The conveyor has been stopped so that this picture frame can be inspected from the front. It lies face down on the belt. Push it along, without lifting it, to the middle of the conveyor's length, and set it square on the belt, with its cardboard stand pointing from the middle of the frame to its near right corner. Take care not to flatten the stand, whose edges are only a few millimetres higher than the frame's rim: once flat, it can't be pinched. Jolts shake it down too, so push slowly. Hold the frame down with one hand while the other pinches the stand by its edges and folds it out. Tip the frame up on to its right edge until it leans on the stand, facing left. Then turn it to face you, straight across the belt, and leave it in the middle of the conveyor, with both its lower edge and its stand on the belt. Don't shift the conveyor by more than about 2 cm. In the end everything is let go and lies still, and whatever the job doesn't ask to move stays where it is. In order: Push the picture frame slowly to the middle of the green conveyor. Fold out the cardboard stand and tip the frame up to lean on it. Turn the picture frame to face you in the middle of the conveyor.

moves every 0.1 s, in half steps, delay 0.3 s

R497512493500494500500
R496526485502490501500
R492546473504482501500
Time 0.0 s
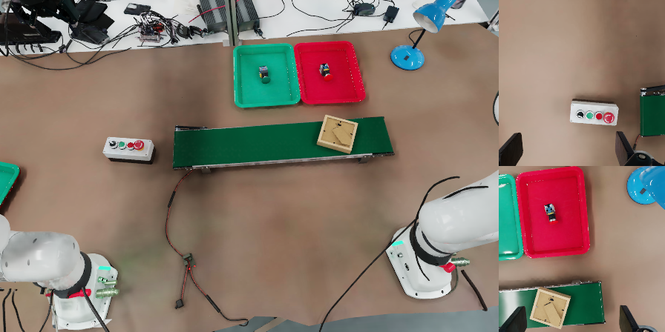C563 R610648451494600506600506497088e627606330 L369657431501600499600499500087e367607315

R490558464506476502500
R489556466505478503500
R490556469505478503500
R490556469506476502500
R489562463506476502500
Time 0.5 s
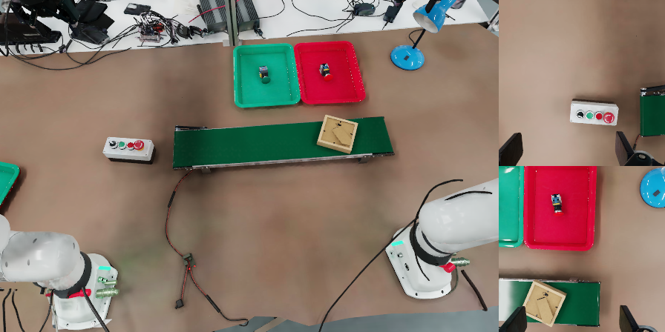C563 R608659444492599507599507513088e628604321 L369657431501600499600499500087e367607315

R489562463506476502500
R490560464503476502500
R489560466505476503500
R489560466505474503500
R490560464506474502500
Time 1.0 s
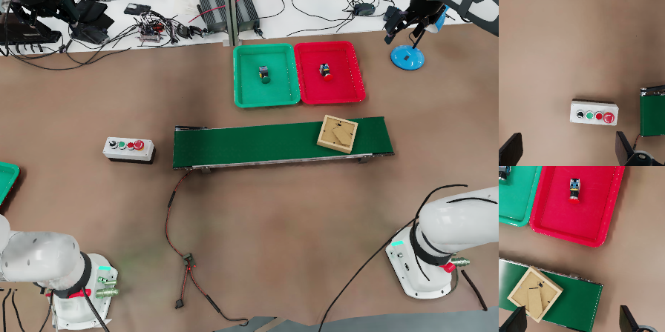C563 R606674436490599509593507536088e630603311 L369657431501600499600499500087e367607315

R489558463506476502500
R489560466505476503500
R490560464505476503500
R489560466505476503500
R487558465506476502500
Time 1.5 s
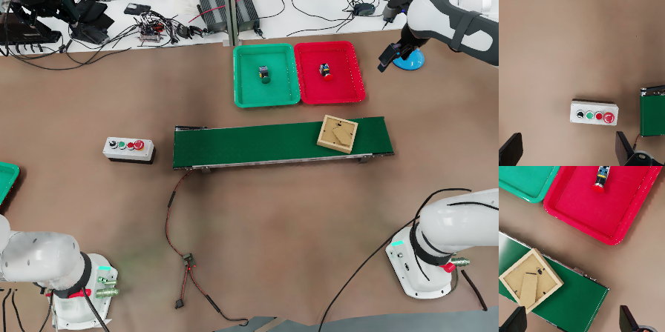C563 R603690427486599510582506557088e632603303 L369657431501600499600499500087e367607315

R487560465506476502500
R491560467505476503500
R490562469505476503500
R491562470505478503500
R488564471505480503500
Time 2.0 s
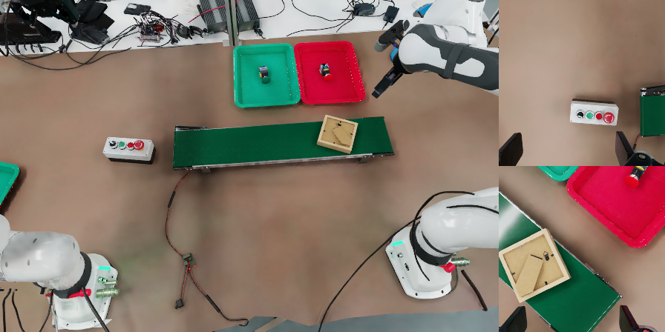C563 R600706418482598510567505574088e634604299 L369657431501600499600499500087e367607315

R493542481503488502500
R494542484503488502500
R492550480503482499500
R490570472503480502500
R493548481503486502500
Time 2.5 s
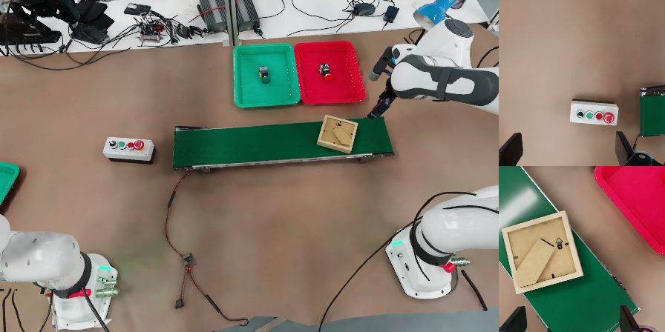C563 R598719411479597510554503584088e635604300 L369657431501600499600499500087e367607315

R493538486503488502500
R493536486502486501500
R492544483502488501500
R498536489503490502500
R496524492503492502500
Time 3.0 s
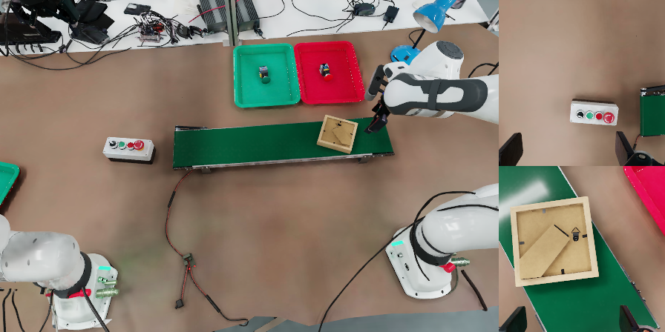C563 R596733405477597508541502591088e635603304 L369657431501600499600499500087e367607315

R496520492
R496516495500496500500
R496514495502494501500
R499514494
R499516494502496501500
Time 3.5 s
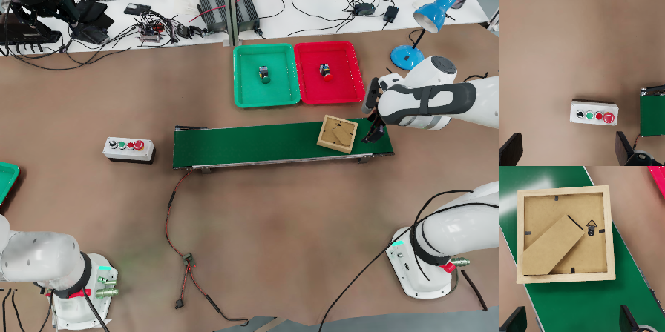C563 R596739403476597508536501593088e634603308 L369657431501600499600499500087e367607315

R499514494
R497510498500496500500
R498504499
hold
hold
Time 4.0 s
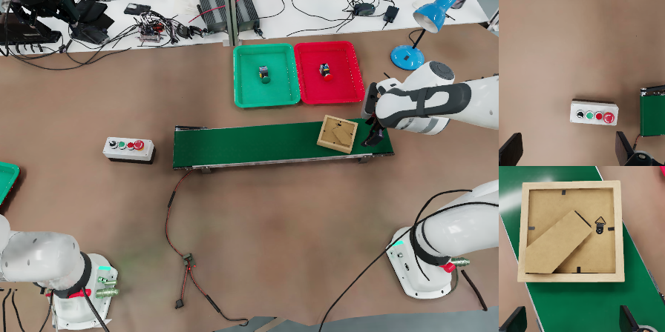C563 R595743401475597507532501595088e634603311 L369657431501600499600499500087e367607314

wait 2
R497508501 L512506496501504498500
R496516499500502500500 L523512494504506498500
R491530499 L545524487507512493460
R488536499503502499500 L556530482511516491460
R490530501 L544528484508514491460
R489520502 L544528484509514494460
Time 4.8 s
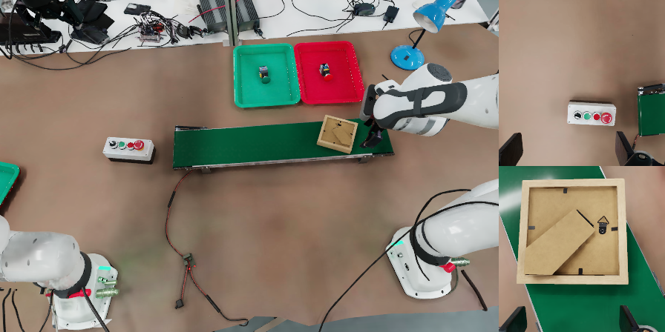C563 R594746401476597507532501595088e632603314 L374659430503600501600497495085e368606311

R488512504499502502500 L553530485508516491460
R487512505 L556530485510514492460
R489510505 L553530482510516492460
R491506506 L553528482511518491460
R491500506500498500500 L553530482508514491469
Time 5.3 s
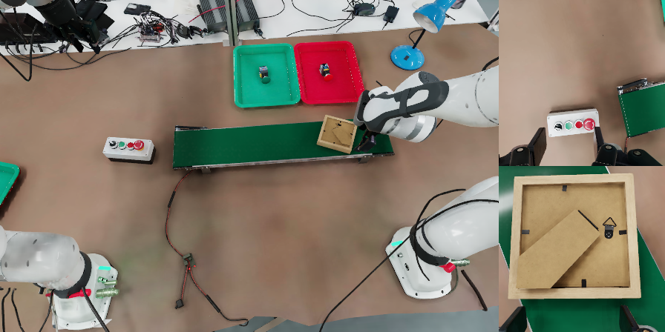C563 R591751401475597508533501594088e628604320 L388667426511599508598491480039e369604302

R491502506500494500500 L552530484508514491479
R489500505500490500500 L556530485511518491488
R489500505500492500500 L553530485511516491500
R490500508501490503500 L553530482510514492500
R486502510501484503500 L554528484508516491500
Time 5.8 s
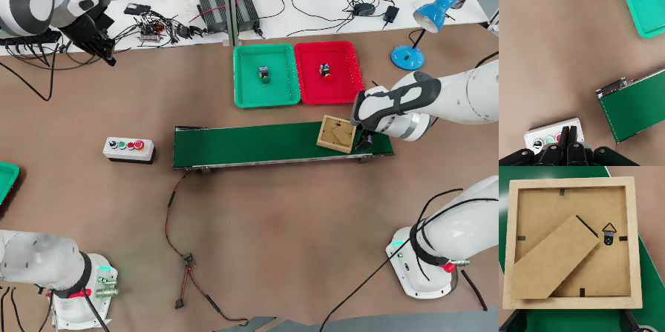C563 R589752403475597508529500596088e626604323 L402674423520597513592486464000e369603295

R486500510499486502500 L554528484508516491500
R483500510500486500500 L553530482508516491500
R482500509500482500500 L554528484511516491500
R483502508499484502500 L552526484510514492500
R482500509499486502500 L552528484510514492500
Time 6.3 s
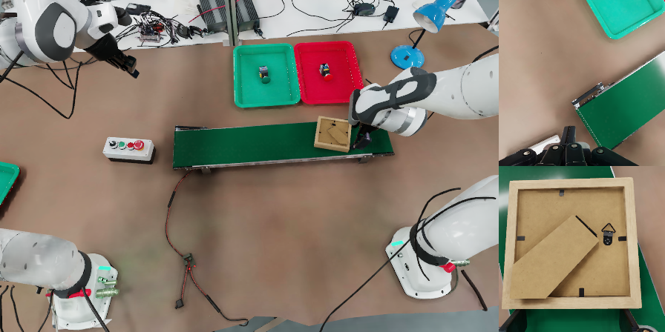C563 R586752405474596505518500598088e624605325 L416682418529594517585483450000e370603291

R480500508501484503500 L554528484509518490500
R479500505501484503500 L553528485509516490500
R479502505499486502500 L553530485508514491500
R478500507499486502500 L556530485510516492500
R477500506499488502500 L555528486508516491500
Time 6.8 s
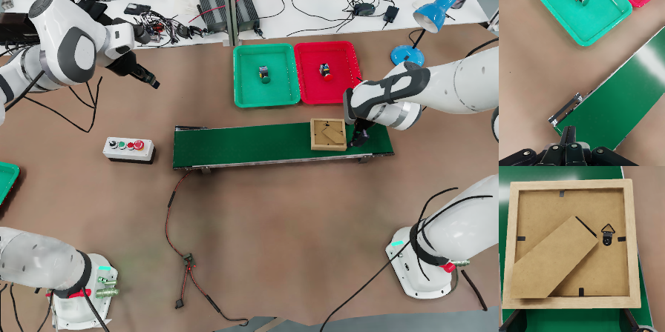C563 R582752407472596501503500600088e622605328 L431690414539590520575481436000e370603290

R479500505499488502500 L552530487509516490500
R477502502501488503500 L555528486509516490500
R476500503501490503500 L553528485510514492500
R477502502499492502500 L555530486510514492500
R477500502499492502500 L557528487509516490500
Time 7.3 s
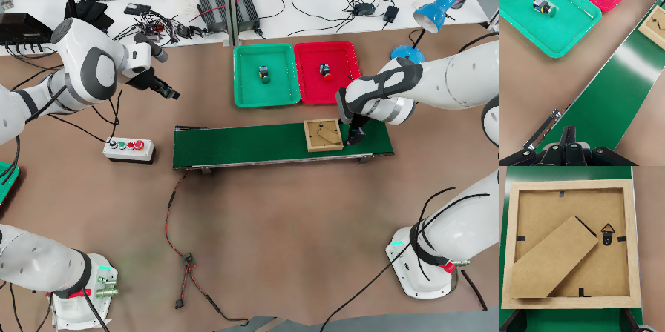C563 R577752408470595497491500600088e620606331 L445697410549585520563481424000e372603292

R479500503499492502500 L552530487508516491500
R478500500499492502500 L552530487510516492500
R476500500498494503500 L555528486511516491500
R477500502498496503500 L554526488509514490500
R478500500501496503500 L554530488508514491500
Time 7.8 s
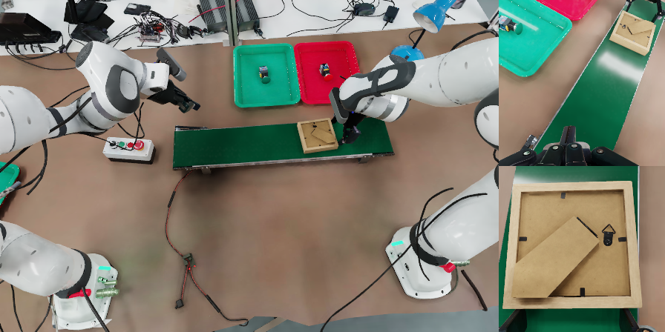C563 R572752409469595495484500599088e618607332 L458705406556580519551484416000e375604297

R478502497 L558526489508518491500
R478500497499498502500 L556526489508516491500
R478502497 L554528491510514492500
R479500498 L555528486511516491500
R478500497501500503500 L555526486509514490500
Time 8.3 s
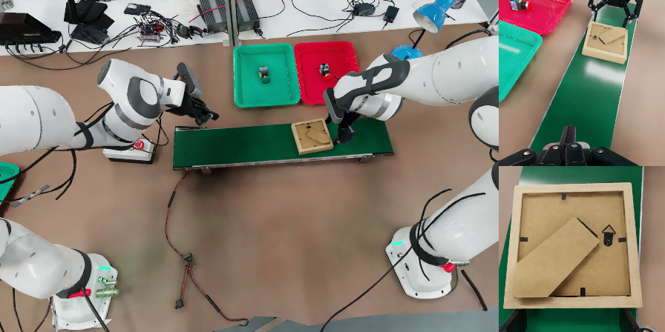C563 R566752408468594494480500598088e616608333 L474713401566574515535488407000e380606305

R475500495 L553530490508514491500
R475502495501502503500 L556530489510516492500
R479502495 L543522490507510493500
R479500495499506502500 L535518495504506493500
R475500495498508503500 L531516494506508494500
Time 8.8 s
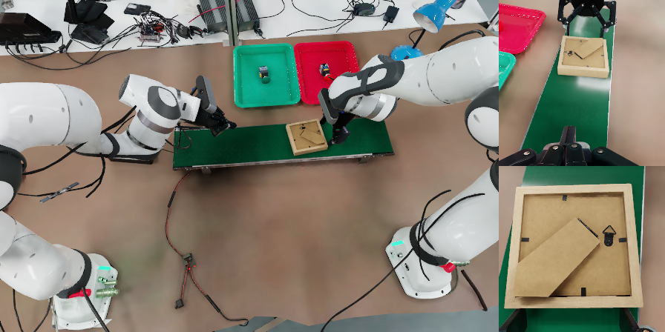C563 R561752407466594493480500598088e614608334 L488721397573568510520494402000e387609312

R468500493501508503500 L540524491506510494500
R467502492501508503500 L538528494505508496500
R470502492499508502500 L535524495505506496500
R470500494499508502500 L533520493505506496500
R469500496501508503500 L529520493504506498500
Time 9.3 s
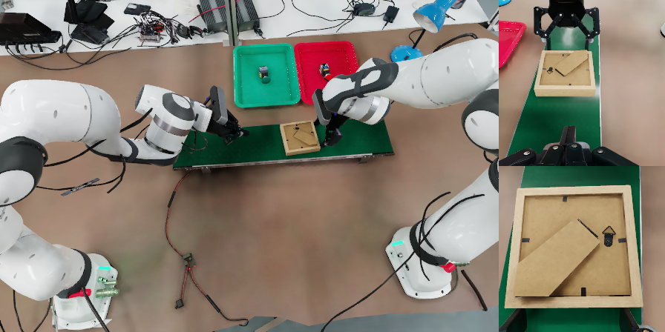C563 R555752406464593495486500599088e612608334 L497727394577564507512497401000e392613318

R467500495501506503500 L527518496502504497500
R469502496 L520514499
R469500499501502503500 L518512498
R479500498 L510506499
R484502499 L510504499
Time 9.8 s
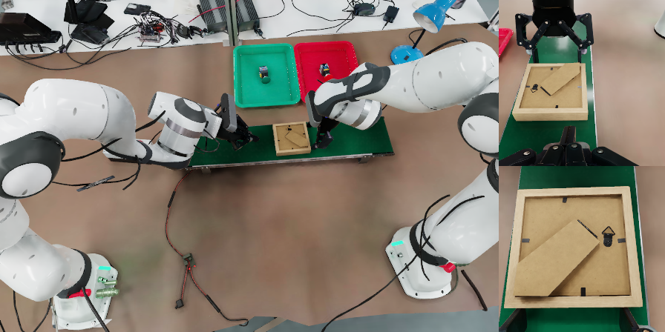C563 R548752405462592497491500600088e610609334 L503731392578562505507499400000e395616323

R484502499499500502500 L508506498
R479500498 L511508498
R487500498 L509504501
R489500498 L509504501
R487500498 L510506499
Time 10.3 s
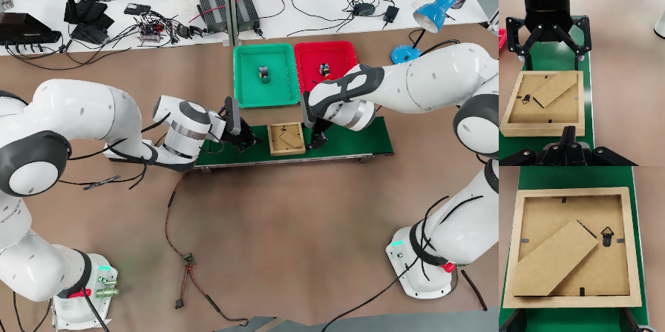C563 R543752404460592497492500600088e609610334 L506733391579561505507499400000e397618324

R485500497 L510508499
R490500501499502502500 L507506500
R496500499 L506502502
L504502501
hold
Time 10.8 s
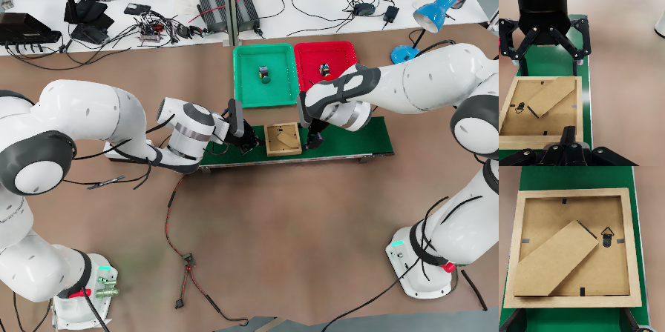C563 R541752404460592497492500600088e608610335 L508735391579562505507499400000e399619325

hold
hold
hold
hold
hold
R502498501
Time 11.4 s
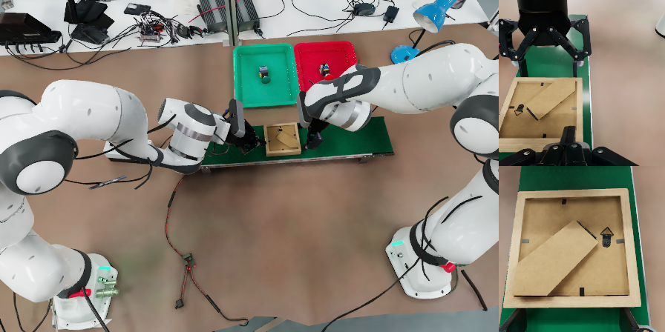C563 R541752404460591497493500600088e608610335 L509735391579561506507500400000e399619325

R504496501
R511488502500502500500
R516480501501506498500
R517466500499514497500
R514458497499520494500
R506458492499526494500
R502464487500530493500
R496474481500532493468
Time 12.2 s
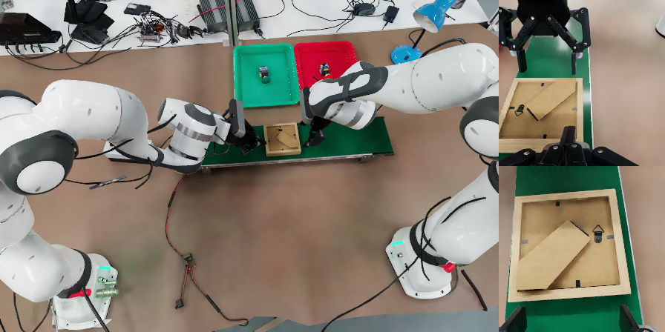C563 R543745405460592500502501600088e611608331 L509735391579561506507500400000e399619325

R490478479498534492468
R487482477498534492471
R487482477498536492481
R487482477500536493490
R487480477500534493500
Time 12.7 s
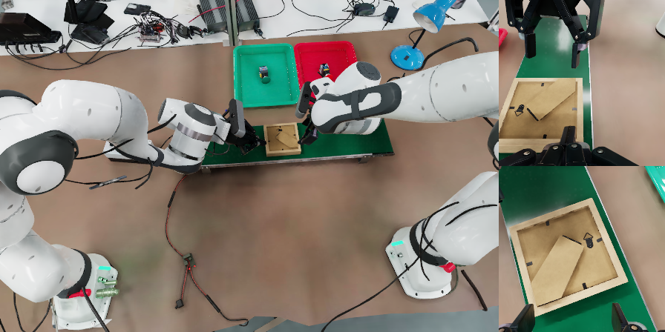C563 R541739401466594508529502596071e616605324 L509735391579561506507500400000e399619325

R490482479500532493500
R492484480500532493500
R496488485499524494500
R496492488501514496500
R501496498
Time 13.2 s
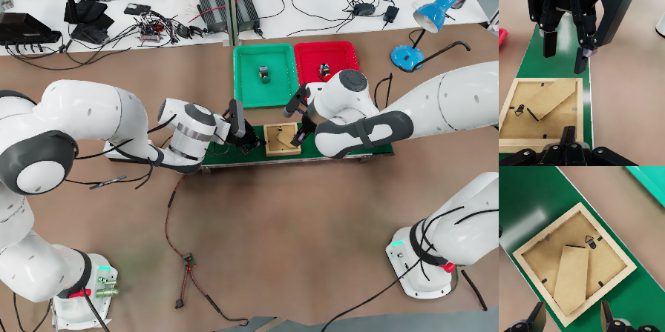C563 R536734395477596517561501580056e619604319 L509735391579561506507500400000e399619325

hold
hold
hold
hold
hold
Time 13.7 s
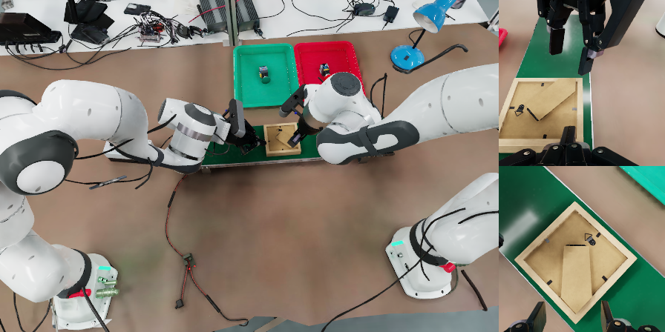C563 R536733394479596518565500576056e619604318 L509735391579561506507500400000e400620326

R499502502 L504506501
R496508502497500498500 L509512501
R490518508493500496500 L521524505
R484526513493500493500 L529532507
R482530517494500494500 L526534508
R486530514496500492500 L518530505
R488526511494500494500 L508520503
R489522509496502495500 L503516502
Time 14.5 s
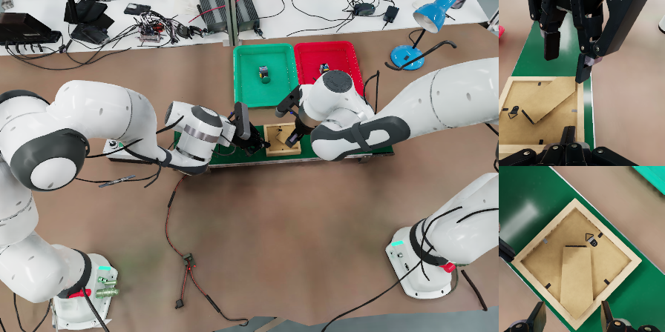C563 R533738395483598514565500576056e615605322 L514742392579562505507500400000e403624329

R493518507 L499512502
R498516503 L499510502
R499514502 L498510499
R499514502 L498510499
R499512502 L498510499
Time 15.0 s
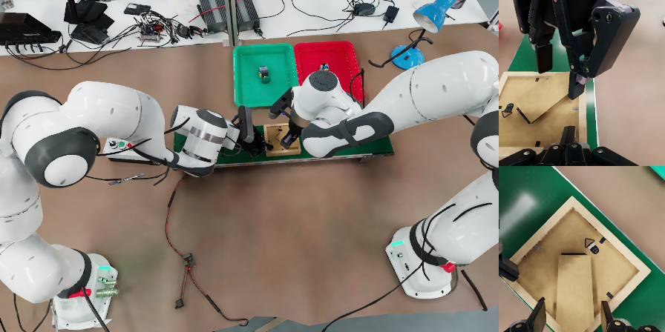C563 R532743397487599511565500576056e610607328 L515745392579561506508500400000e405627331

R499508502 L498510499
R499504502500500500460 L498510499
R499502502500500500460 L497510498
R499502502500500500460 L497510498
R499500502500500500460 L497510498
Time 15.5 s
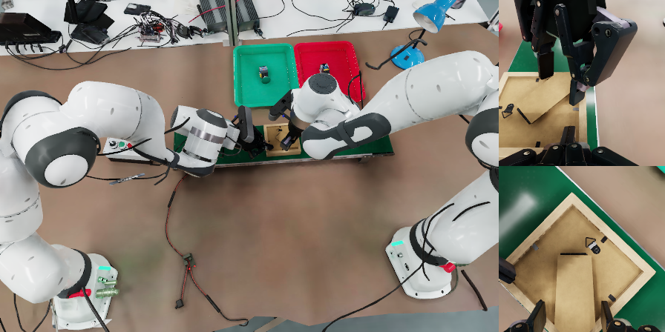C563 R532745397487599511565500576053e609608329 L515745392579561506508500400000e405627331

R496498499497500498461 L497510498
R496496499494500494461 L497510498
R494490501487500487461 L497510498
R494486501483500482490 L497510498
R493484503478500475490 L497510498
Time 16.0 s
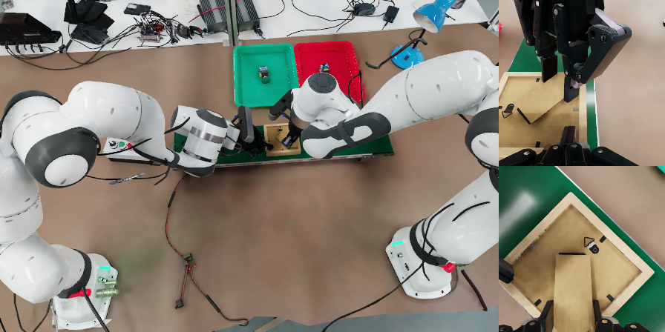C563 R532745397489599510565500576039e608609330 L515745392579561506508500400000e405627332

R493482503476500474490 L497510498
R492482504477500473490 L497510498
R492484504479498474490 L497510498
R491486506478498475490 L497510498
R492486504480500477490 L497510498
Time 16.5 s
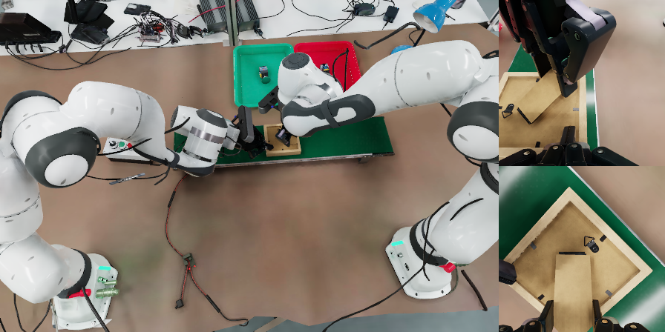C563 R531741398510599491566500575039e602613336 L515745392579561506508500400000e405627332

R493490503485500483490 L497510498
R492492504487500484490 L496510499
R492492504485500483490 L497510498
R492492504487500484490 L497510498
R493496503491500489490 L496510499
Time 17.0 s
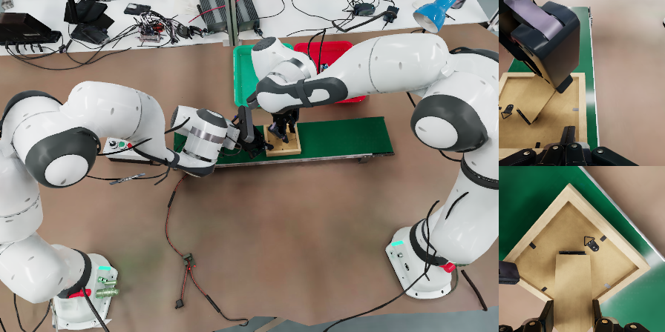C563 R530738399527593476565500576039e594621345 L515745392579561506508500400000e405627332

R494498501496500492490 L496510499
R494498501496500495490 L497510498
L497510498
L497510498
L497510498
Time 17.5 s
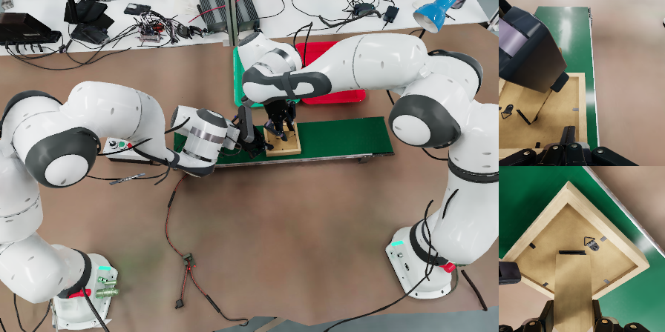C563 R529736399536588469565500576039e588627350 L515745392579561506508500400000e405627331

L497510498
L497510498
L497510498
L497510498
L497510498
L497510498
L497510498
L497510498
L497510498
L494506498
L489504498
R497502501 L479498498
R500502500501500503490 L469490496
R504498501499500512490 L456482494
R517494500498500521490 L450472493
R527490499497500529490 L441468494
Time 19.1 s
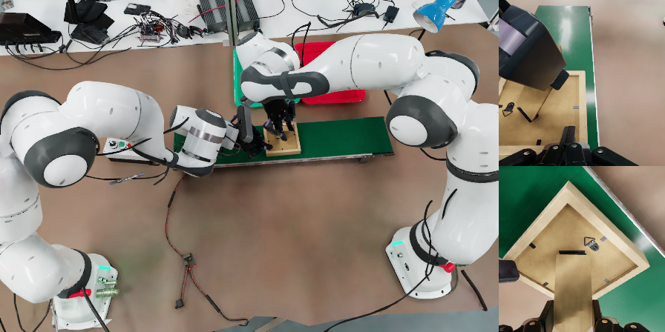C563 R529736399536588469565501576039e590626350 L512745392578562506508500400000e403625330

R536488497498500532490 L438470492
R536490497498500532490 L438472492
R536492497497500534490 L438470492
R534494496497500534490 L438470492
R534496496497500534490 L436470491
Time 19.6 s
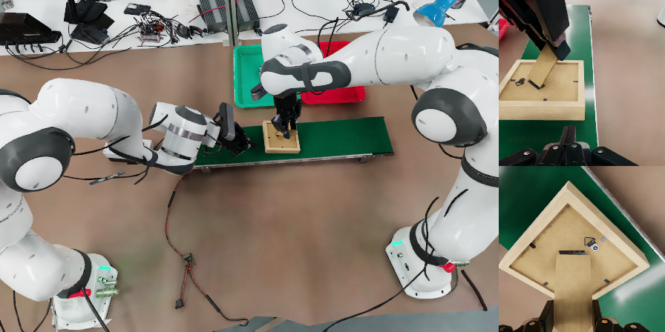C563 R532734400512594467563519576039e599618345 L498739391579562506508500400000e395617325

R532498495497500534490 L448476491
R529498496497500534490 L460480492
R532500495497498534490 L482488495
R531500494498498535490 L492494497
R528504495498500535490 L498496499
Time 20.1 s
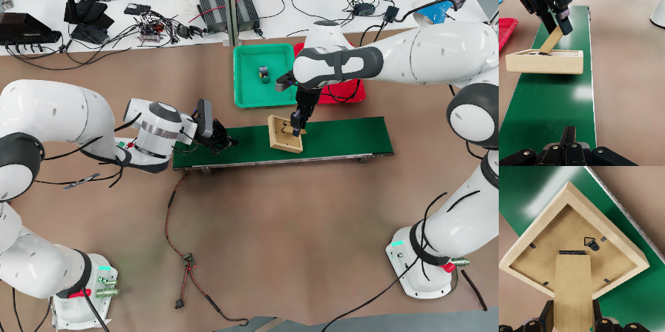C563 R539734401481592465554540574039e610611340 L484733390579561506508500400000e388612318

R531506494497500534490
R529506493497498534490
R528506495495498535490
R526508493495498535490
R525510495495498535490
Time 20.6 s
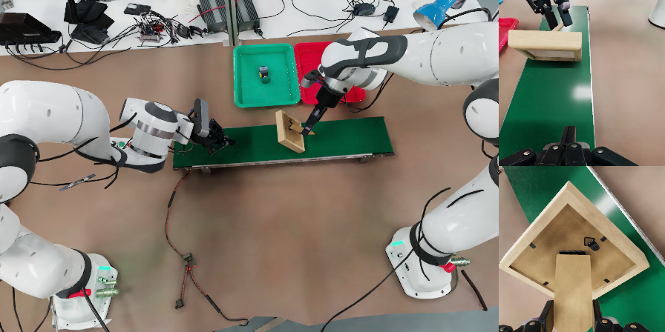C563 R545735401454581463538556574039e616610339 L483732390579562506508500400000e387611317

R522512496497498537490
R522514496497498537490
R521514495497498534490
R521514495498498532490
R515514496497498527490
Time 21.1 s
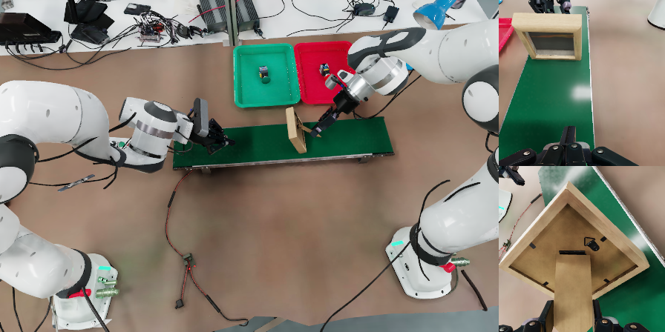C563 R551738402430561462518567572039e620612346 L483732390579561506507500400000e387611316

R513512495497498522490
R511510495498498518490
R508510496497500515490
R508508496498500511490
R508506496497498508490
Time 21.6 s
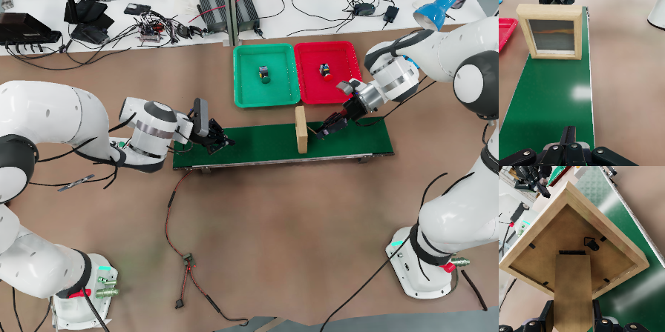C563 R555741402418542461502570571039e623617355 L483732390579561506507500400000e387611316

R505504496499498502517
R505502496499498502517
R505500496498498499517
R506494494498498499511
R511486498
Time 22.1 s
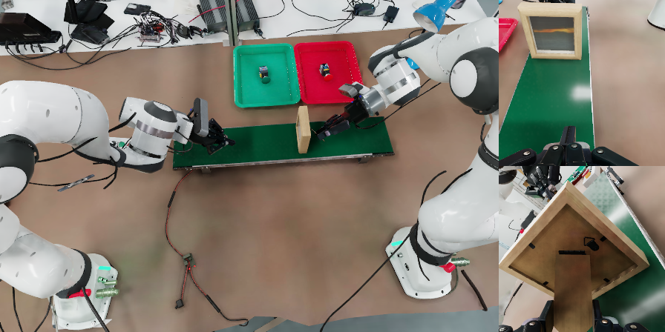C563 R555742402416537461498570571044e624620359 L483732390579561506507500400000e387611316

R516480498
R516472498497502498500
R513468499496506492500
R505464496494514484500
R497462493494520477500
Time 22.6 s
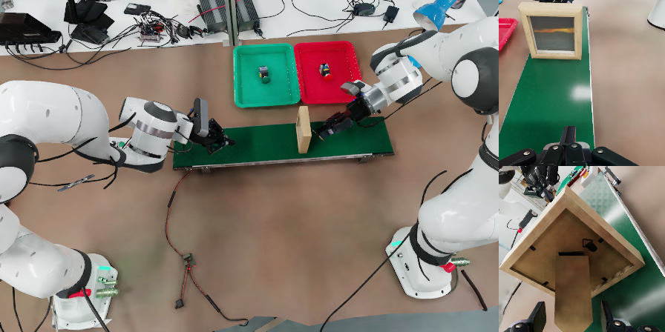C563 R558740404416538462500571570056e624618355 L483732390579561506507500400000e387611316

R491462492493522474500
R490464491492522473500
R492466494492522473500
R493468493492524473500
R493466493492524473500
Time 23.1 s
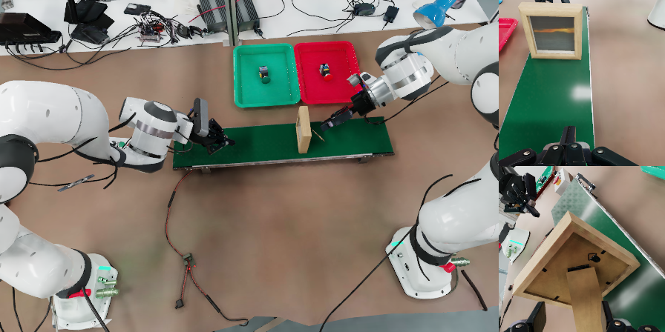C563 R557731405419553474527572564056e624609340 L483732390579561506507500400000e387611316

R494466491491522470500
R493468493491522470500
R493470493490522472500
R491478492490522472500
R490484493491522470500
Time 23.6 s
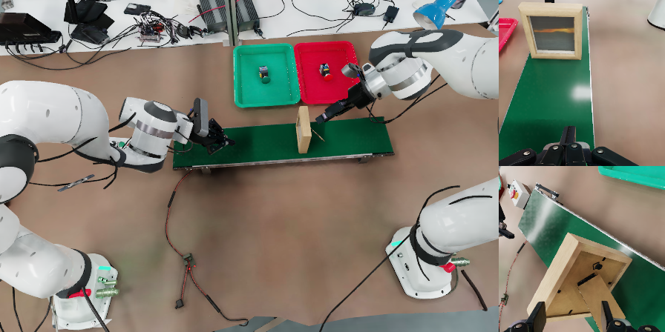C563 R554722406430571488558565549056e624604322 L483732390579561506507500400000e387611316

R484494492493522471500
R480498491493522471500
R481502492490522472500
R484500494492520473500
R492502497495514479500
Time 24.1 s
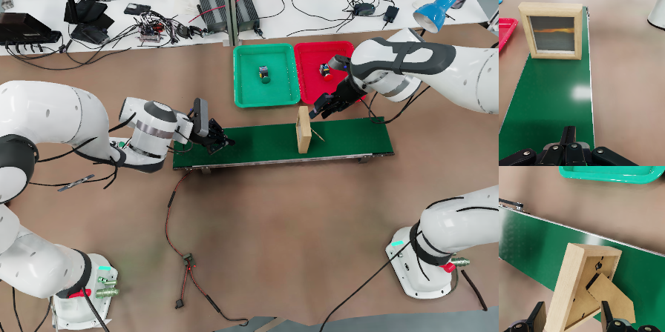C563 R550718405448585496581551529056e624603313 L483732390579561506507500400000e387611316

R497504498497512483500
R495504497496512485500
R492502494495512482500
R496502495495508487500
R501502498495506489500
